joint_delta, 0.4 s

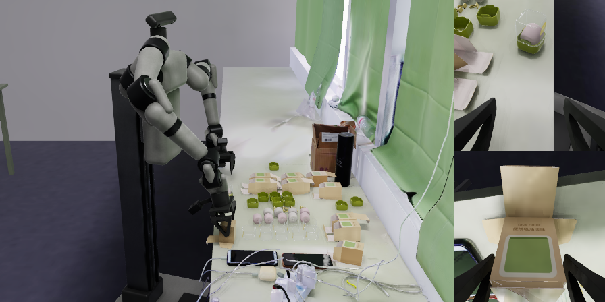R joints -51 62 -86 -93 -90 -26 -18, 390 -290 46, 23 2 -97, -15 99 -1, 64. L joints 40 96 -21 -126 17 -33 -7, 225 148 50, 39 -81 -44, -90 -43 -1, 64. Torso joints 678. Base. Camera 847 -1666 844, -30 89 -34, 95 32 0

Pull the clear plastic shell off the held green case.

R501497502503497500505501 L500500500500500500500501 B500500500
